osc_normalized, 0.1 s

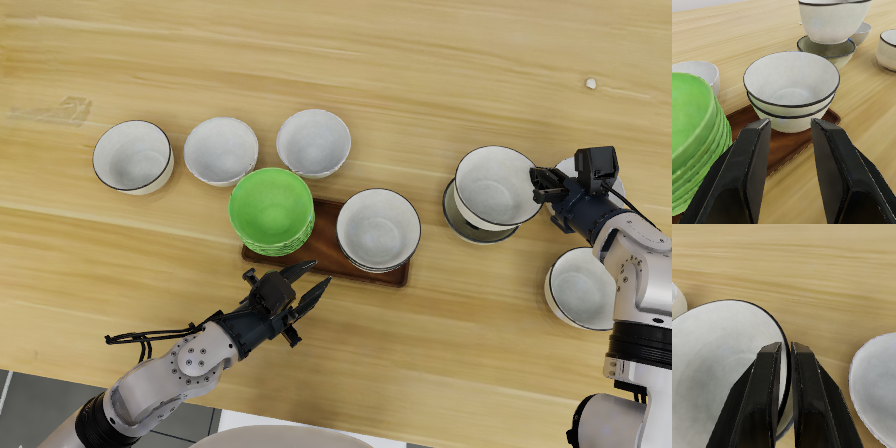R 421 -241 131, 74 38 -56, 32 -93 -19, 6. L 249 23 114, 73 -61 -31, -64 -77 1, 24. Camera 123 -20 693, 32 5 -95, 15 -99 0

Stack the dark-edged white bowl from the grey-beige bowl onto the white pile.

[0.003, 0.002, 0.002, 0.000, 0.000, 0.000, 1.00, 0.000, 0.000, 0.000, 0.000, 0.000, 0.000, 0.42]
